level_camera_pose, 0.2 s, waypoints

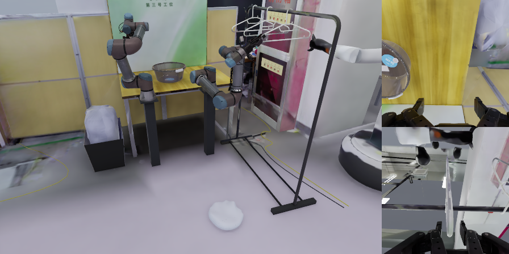R 511 298 1921, 79 -57 24, -28 1 96, 35. L -585 449 2513, -13 89 44, -95 1 -30, 88. Camera 1614, -1 47 88, 100 2 0
R628575730579443524472501596035 L354612878487589544405501470088

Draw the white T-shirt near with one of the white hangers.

R629574730579443524472501596000
